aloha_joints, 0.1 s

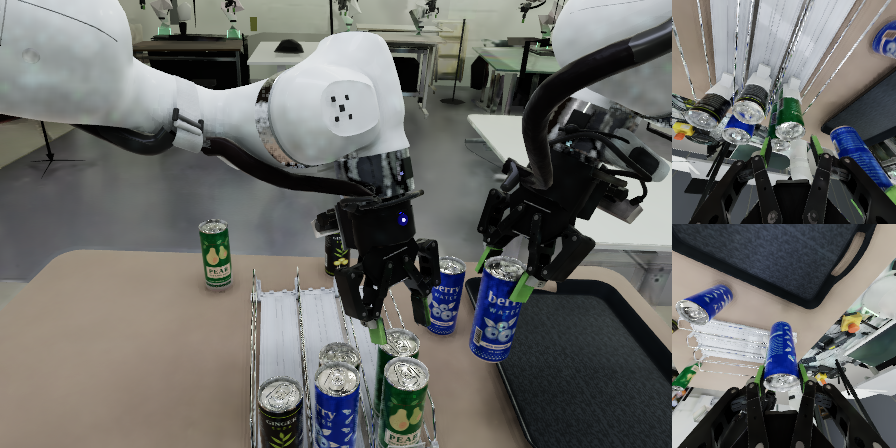R joints 14 -19 1 -128 23 104 74, 397 -212 225, -17 34 -93, -90 -44 0, 53. L joints -22 16 -27 -98 -14 110 -78, 372 -94 164, -30 -22 -93, 59 -81 0, 62. Camera -85 -15 554, 88 1 -47, 2 -100 2
[-0.378, 0.285, -0.473, -1.703, -0.249, 1.913, -1.360, 0.75, 0.241, -0.324, 0.014, -2.230, 0.395, 1.812, 1.297, 0.63]

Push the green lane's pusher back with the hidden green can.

[-0.379, 0.294, -0.473, -1.734, -0.247, 1.950, -1.352, 0.74, 0.241, -0.324, 0.014, -2.230, 0.395, 1.812, 1.297, 0.14]
